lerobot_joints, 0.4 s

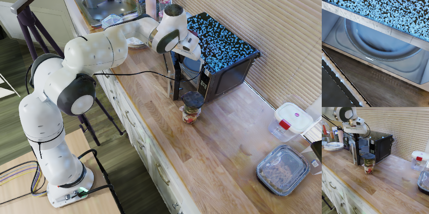R joints 4 12 9 -97 1 127 32, 691 150 235, 28 13 -95, 42 -91 0, 0. Camera 178 -485 983, 30 49 -82, 85 -53 0
{"j1.pos": 3.7, "j2.pos": 12.3, "j3.pos": 9.1, "j4.pos": -97.1, "j5.pos": 0.7, "j6.pos": 127.2, "j7.pos": 32.1, "grip.pos": 0}

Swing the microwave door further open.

{"j1.pos": 4.0, "j2.pos": 3.8, "j3.pos": 11.2, "j4.pos": -109.6, "j5.pos": 4.1, "j6.pos": 134.3, "j7.pos": 28.6, "grip.pos": 0}
